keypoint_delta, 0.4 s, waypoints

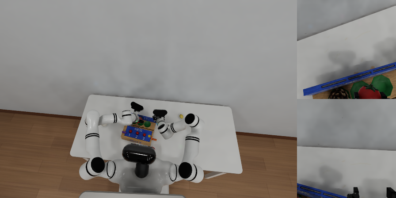R 92 1224 566, -5 76 65, 100 6 1, 57. L -57 1242 541, 22 92 33, 86 -2 -51, 42. Camera 1396, 1 86 51, 100 -1 0

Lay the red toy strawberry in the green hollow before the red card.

R553513504494500497503500500 L546510491488500506511499494
